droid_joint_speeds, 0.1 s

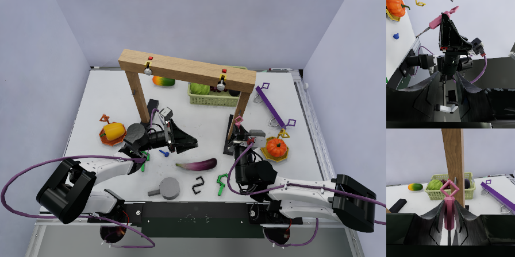R joints 65 60 17 69 63 -15, 246 -144 248, 98 -1 20, 2 -99 -13, 18. L joints -33 75 25 58 46 -94, 192 10 239, 20 -98 9, -5 8 100, 30. Camera -172 21 944, 51 -1 -86, 0 -100 1

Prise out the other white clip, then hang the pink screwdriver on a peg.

[-0.26, 0.04, 0.16, -0.28, -0.34, 0.27, 0.86, 0.00, 0.00, 0.00, 0.00, 0.00, 0.00, 0.68]
